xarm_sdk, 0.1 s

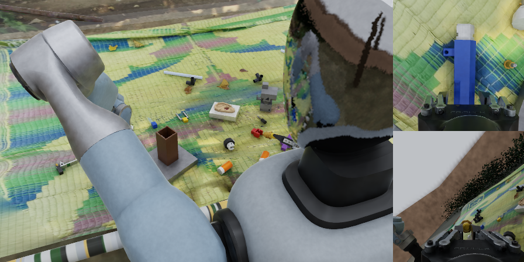R 419 -195 177, 82 57 2, 43 -60 -68, 15. L 523 250 22, 2 0 -100, 68 -74 1, 54. Camera -243 272 883, 71 -24 -66, -32 -95 0
right.set_servo_cartesian([419.0, -194.8, 177.4, -88.0, -47.3, -56.9])
right.set_gripper_position(122)
left.set_servo_cartesian([522.9, 250.0, 21.8, 179.4, -0.9, 42.6])
left.set_gripper_position(444)

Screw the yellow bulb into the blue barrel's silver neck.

right.set_servo_cartesian([419.0, -194.5, 177.6, -88.0, -47.4, -56.9])
right.set_gripper_position(0)
left.set_servo_cartesian([523.6, 249.9, 21.8, 179.4, -1.0, 42.6])
left.set_gripper_position(100)
